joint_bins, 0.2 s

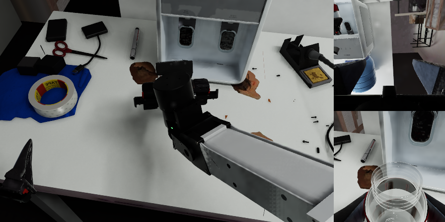R joints 42 128 89 13 25 12, 490 64 116, 88 26 -40, 28 -96 -1, 61. L joints 2 4 5 0 1 5, 244 303 200, 100 -3 0, 3 100 6, 88. Camera 70 -3 611, 56 11 -82, 19 -98 0

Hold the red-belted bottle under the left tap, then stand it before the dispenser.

139 118 104 144 146 132 57 128 128 128 128 128 128 255
